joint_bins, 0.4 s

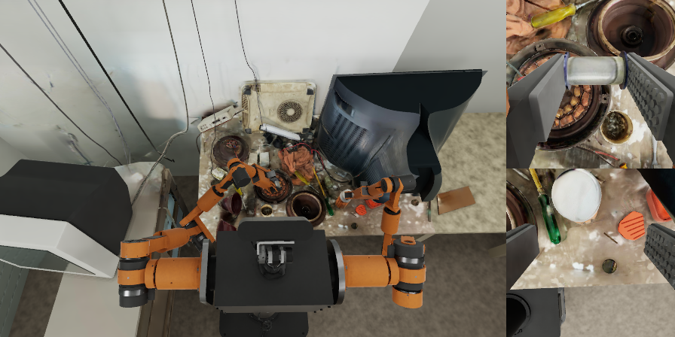R joints 122 -66 -84 -117 29 134 9, 375 -407 192, 26 -1 -97, -3 -100 0, 73. L joints -113 -105 142 -103 -20 96 12, 439 -61 206, 13 -54 -83, -97 -25 1, 40. Camera -143 45 1460, 47 0 -88, -1 -100 -1

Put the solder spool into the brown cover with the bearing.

128 128 128 128 128 128 128 255 125 110 160 170 131 90 119 124
